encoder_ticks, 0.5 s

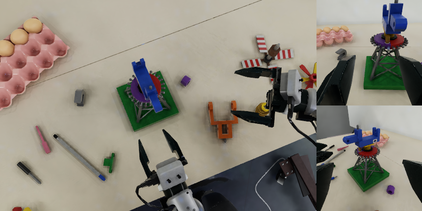R joints -14 -51 -19 -3 48 19 66, 287 -171 194, 49 87 -5, 87 -49 -1, 81. L joints -26 14 -61 -33 -20 29 82, 263 21 140, 100 8 -4, 8 -100 -3, 51. Camera 141 53 829, 26 -9 -96, -33 -94 0
1894,1464,1827,2009,2598,2266,2795,81,1756,2207,1358,1673,1823,2374,2980,51

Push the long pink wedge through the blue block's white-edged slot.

1894,1464,1827,2009,2598,2266,2795,82,1849,2326,1568,1622,1695,2382,2813,52
